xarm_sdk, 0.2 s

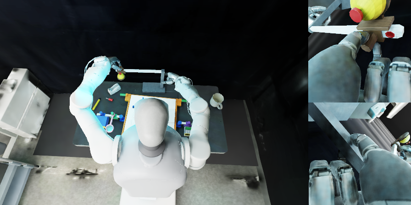R 659 -69 129, 7 71 -70, -100 9 0, 23, tips -45 -81 198, -43 -113 198, -24 -78 97, -3 -79 92, 16 -86 81. L 660 257 274, 5 -40 -92, 94 33 -9, 16, tips -42 85 192, -42 110 192, -24 80 99, -4 81 93, 14 86 82. Camera -173 -13 1281, 47 1 -88, 2 -100 1
right.set_servo_cartesian([658.7, -68.7, 128.6, -180.0, 45.2, -95.4])
right.set_gripper_position(209)
right.move_thumb(-45.2, -80.6, 197.8)
right.move_index(-43.0, -112.5, 198.3)
right.move_middle(-24.4, -78.2, 97.2)
right.move_ring(-3.2, -79.0, 91.8)
right.move_little(15.8, -85.6, 81.4)
left.set_servo_cartesian([659.5, 256.7, 274.2, -174.2, 22.8, 111.8])
left.set_gripper_position(145)
left.move_thumb(-42.5, 84.7, 192.0)
left.move_index(-41.8, 110.4, 192.2)
left.move_middle(-23.9, 80.0, 98.7)
left.move_ring(-4.3, 80.9, 92.9)
left.move_little(14.5, 86.0, 82.5)

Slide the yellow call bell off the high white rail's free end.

right.set_servo_cartesian([658.8, -68.9, 128.6, -179.9, 45.2, -95.4])
right.set_gripper_position(112)
right.move_thumb(-45.3, -80.4, 197.9)
right.move_index(-43.1, -112.8, 198.4)
left.set_servo_cartesian([660.7, 260.7, 274.4, -171.6, 21.8, 112.7])
left.set_gripper_position(0)
left.move_thumb(-42.6, 84.4, 192.1)
left.move_index(-41.9, 110.6, 192.2)
